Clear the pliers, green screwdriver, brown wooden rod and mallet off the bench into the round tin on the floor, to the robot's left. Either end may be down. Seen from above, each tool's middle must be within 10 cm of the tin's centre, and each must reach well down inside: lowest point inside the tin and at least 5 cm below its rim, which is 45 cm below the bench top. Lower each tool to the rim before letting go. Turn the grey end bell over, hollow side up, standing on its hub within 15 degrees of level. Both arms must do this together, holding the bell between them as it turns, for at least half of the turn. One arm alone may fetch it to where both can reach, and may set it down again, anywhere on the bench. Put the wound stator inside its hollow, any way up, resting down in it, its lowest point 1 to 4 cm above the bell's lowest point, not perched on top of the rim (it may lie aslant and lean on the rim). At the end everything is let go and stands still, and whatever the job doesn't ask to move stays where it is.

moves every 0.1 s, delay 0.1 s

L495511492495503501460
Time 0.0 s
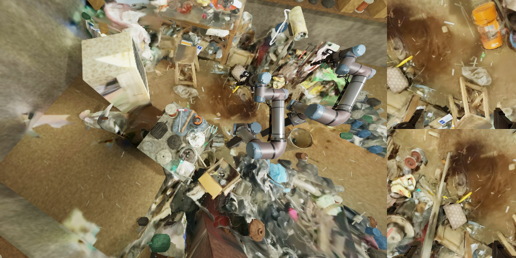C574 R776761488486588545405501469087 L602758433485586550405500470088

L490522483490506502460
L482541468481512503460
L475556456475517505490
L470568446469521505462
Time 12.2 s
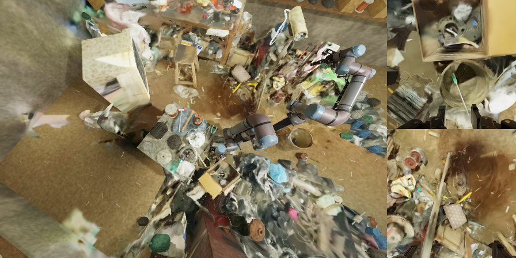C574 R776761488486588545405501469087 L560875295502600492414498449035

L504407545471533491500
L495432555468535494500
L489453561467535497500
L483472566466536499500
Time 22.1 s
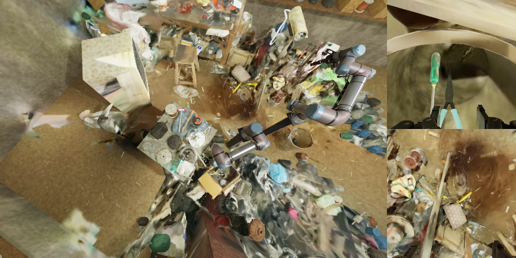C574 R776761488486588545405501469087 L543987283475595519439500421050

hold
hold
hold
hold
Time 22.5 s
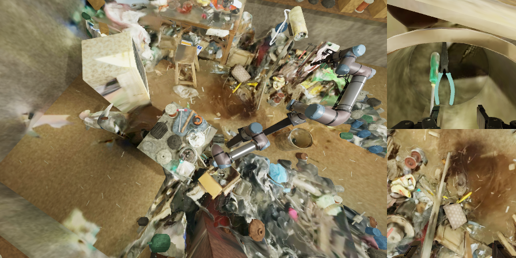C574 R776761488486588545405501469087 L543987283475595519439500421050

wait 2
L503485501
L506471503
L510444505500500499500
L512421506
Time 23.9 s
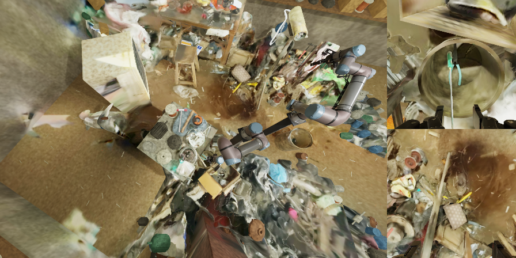C574 R776761488486588545405501469087 L552930288482597514435499424040

L520366514486518490500
L520366514485520489500
L521365514485520489500
L521365514485520489500
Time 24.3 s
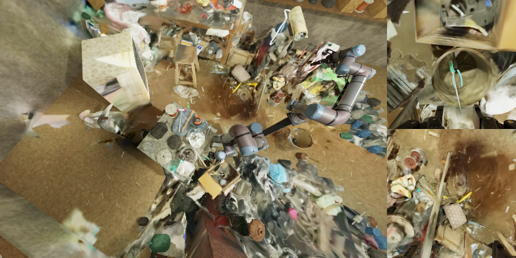C574 R776761488486588545405501469087 L556898291492600505424497435040

L520365515485520489500
L519365515485520489500
L510368524483521489500
L499370533482522489500
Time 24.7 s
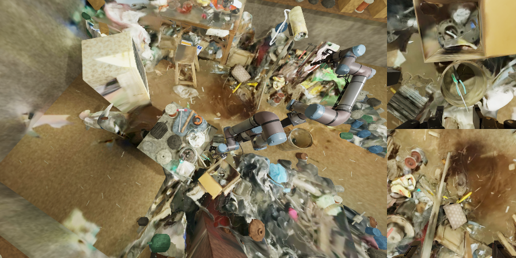C574 R776761488486588545405501469087 L560865295502600493414498448040

L479385550481523491500
L462399564480523492500
L444419577480522494500
L431436586480522496500
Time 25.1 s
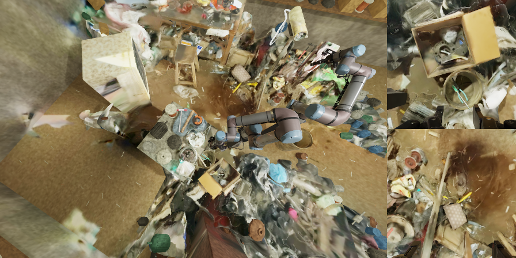C574 R776761488486588545405501469087 L554839307507597476406498466040

L422449592480521497500
L417457596480521498500
L415462598481520498500
L413464599481520498500
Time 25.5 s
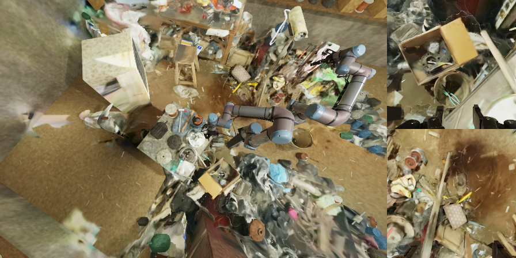C574 R776761488486588545405501469087 L535827328504591459401497483040

L412466599481519498500
L412467600481519498500
L411474600482518499500
L410481600482516499500
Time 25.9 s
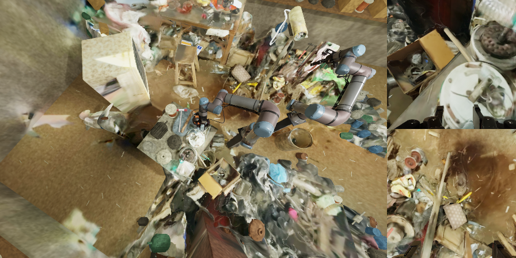C574 R776761488486588545405501469087 L513818352498583445400498500040

L411493596484513499500
L413504591485509499500
L417517585487505499500
L419527580488502500500
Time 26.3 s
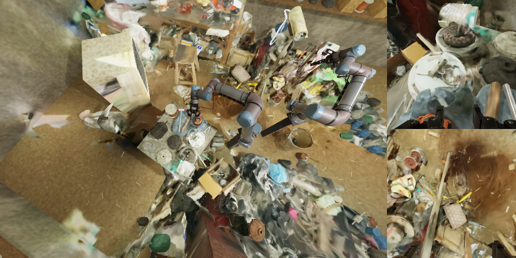C574 R776761488486588545405501469087 L492817375493575435401499510040

L424536574490499500500
L427543569491497500500
L439540557493497500500
L450536547494497500500
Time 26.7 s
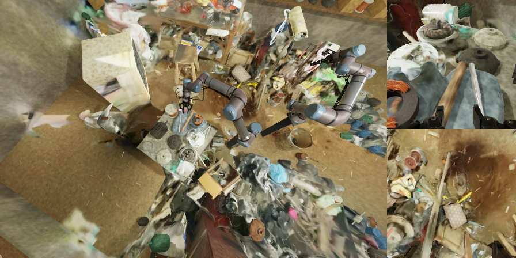C574 R776761488486588545405501469087 L473825393493570428400500509040

L467526531496498500500
L480516519
L490509510
L495504504
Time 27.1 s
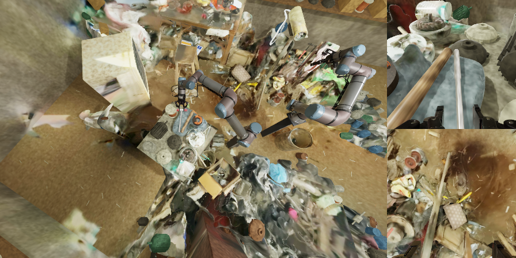C574 R776761488486588545405501469087 L466831400495567426400500508040

L498502502
hold
hold
hold
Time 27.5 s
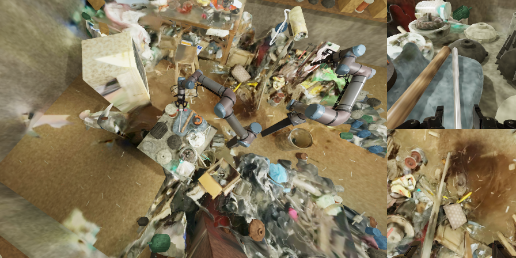C574 R776761488486588545405501469087 L465832401495567426400500508040

hold
L499508491501500504489
L498515482501500509489
L498522475501500512489
L497524471501500514490
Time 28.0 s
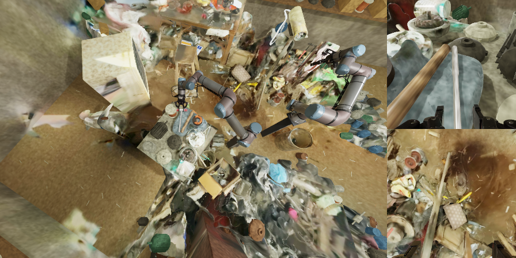C574 R776761488486588545405501469087 L465835399492567426400497508030

L498525475501500511500
L499523481501500508500
L500521487501500505500
L500519492501500503500
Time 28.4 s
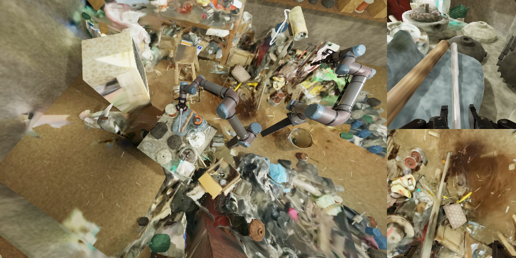C574 R776761488486588545405501469087 L464841393486566427401488508029

L500513495500500502471
L500507497500500501471
L500503498500500501471
L500502498
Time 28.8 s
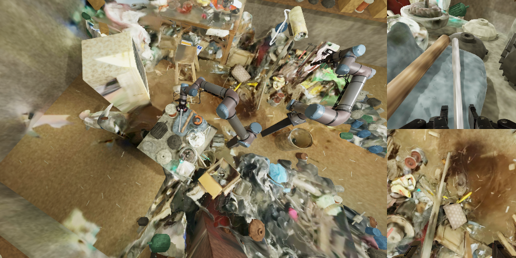C574 R776761488486588545405501469087 L464844392485566427401486508015

L500501498500500500485
L500500498500500500486
L501500499500500500486
L501500499500500500486
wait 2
L504497500500501500490
L508494501500503500490
L513491503500506500490
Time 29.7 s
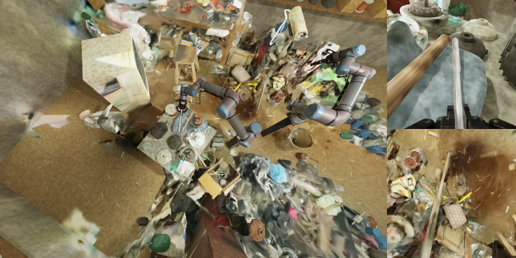C574 R776761488486588545405501469087 L464844392484566427401486508014

L516490505500509500490
L515474505500507499490
L513459504500505498490
L514441500500501496490
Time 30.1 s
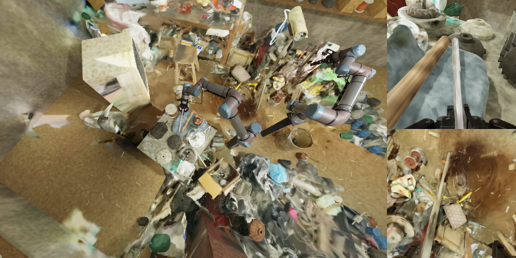C574 R776761488486588545405501469087 L468841393480566428402487514014

L516429496500499495490
L534432480502496494490
L551438465503495493490
L569453448505494493490
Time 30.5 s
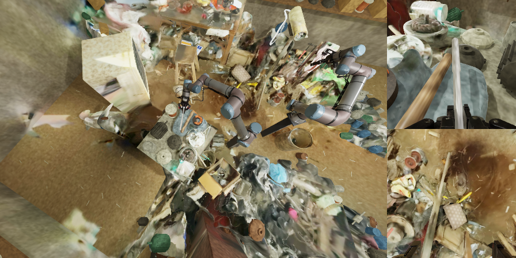C574 R776761488486588545405501469087 L473826392484567428401491513014

L582465436506494493490
L589476428507493494490
L593483424508492495490
L593491420511490496490
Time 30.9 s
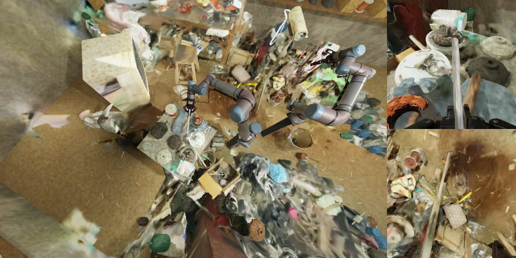C574 R776761488486588545405501469087 L493818376492571430400496507014

L592497418512489498490
L590505415515486500490
L588511413517484501490
L586516412519483503490
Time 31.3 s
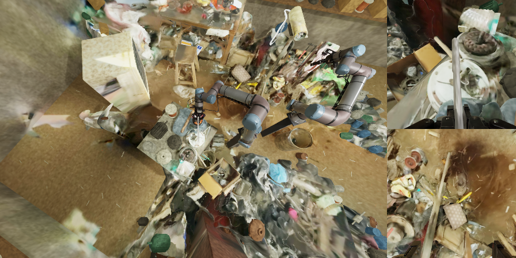C574 R776761488486588545405501469087 L515817356500578438400498497014

L585519412520482504490
L584521412520481504490
L583522412520480505490
L582523412520480505490
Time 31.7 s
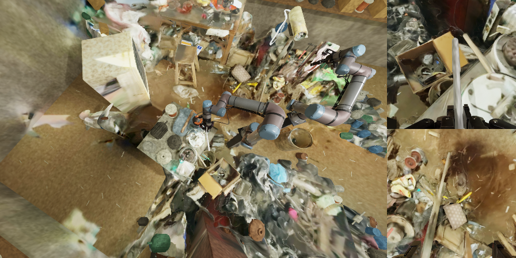C574 R776761488486588545405501469087 L535822335507588452402497481014

L582524412521480505490
L577534414521479506490
L573543416522479507490
L558562425522478509490
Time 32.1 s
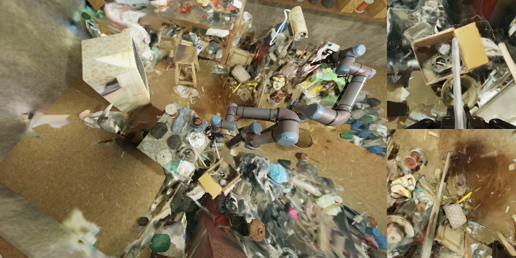C574 R776761488486588545405501469087 L554829313510595470407498464014

L545578434522478511490
L526594448521479513490
L512605460520480514490
L500612469518482514490
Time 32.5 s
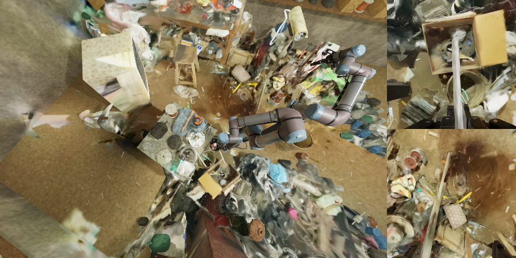C574 R776761488486588545405501469087 L563848298505599489415498447014

L493616475517482514490
L489617479516483514490
L488618481516483514490
L487619482516483514490
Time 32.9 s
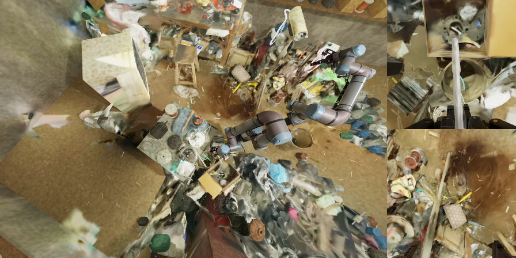C574 R776761488486588545405501469087 L560876292494600503425497434014

L487619482516483514490
L481618484515484513490
L476616487514486512490
L466611493510489509490
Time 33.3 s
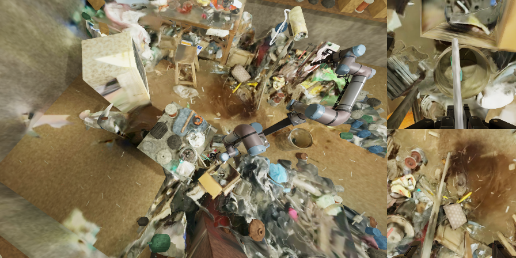C574 R776761488486588545405501469087 L555905288482597514434499425014

L457605499507493506490
L458598501504495504490
L461592502502498502490
L473588501
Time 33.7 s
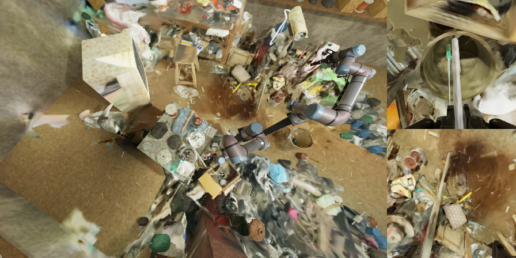C574 R776761488486588545405501469087 L546930287476595519439500421014

L483585500
L493583498
L499582496
L502581495
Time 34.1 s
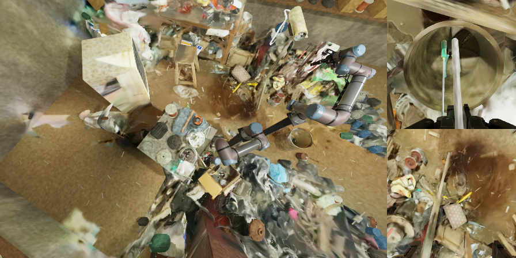C574 R776761488486588545405501469087 L542951287476595519439501421014

L504581494
L504573494
L504565495
L503545496500500501540
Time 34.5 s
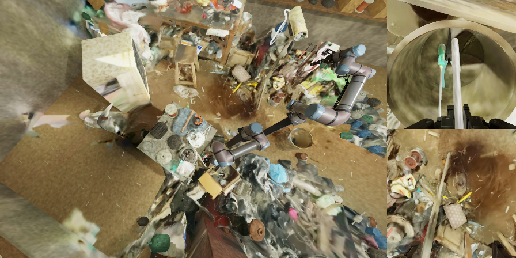C574 R776761488486588545405501469087 L543970286476595519439501421014

L502528498500500501540
L501515499500500501540
L500507499500500501540
L500503499500500500530
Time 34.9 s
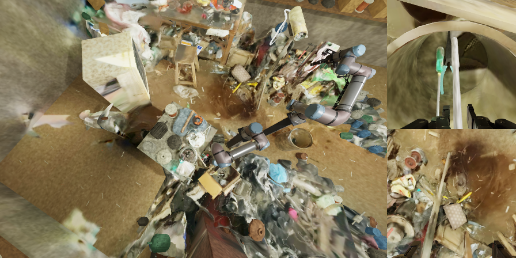C574 R776761488486588545405501469087 L543977286476595519439500421039

L500501499500500500515
hold
hold
hold
